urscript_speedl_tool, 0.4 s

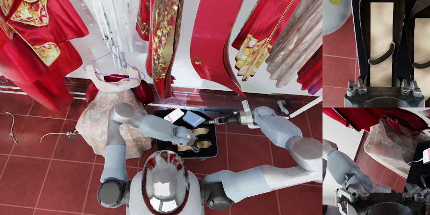R 231 996 354, -92 39 1, 37 87 33, 103. L 242 1256 285, 49 87 2, -4 0 100, 62. Camera 1747, -1 91 41, 100 1 0

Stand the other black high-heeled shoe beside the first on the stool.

speedl(in_tool([0.000, 0.000, 0.000, 0.00, 0.00, 0.00]), a=5) # right
rq_move(0) # right
speedl(in_tool([0.009, -0.001, 0.015, 0.00, 0.00, 0.00]), a=5) # left
rq_move(201) # left
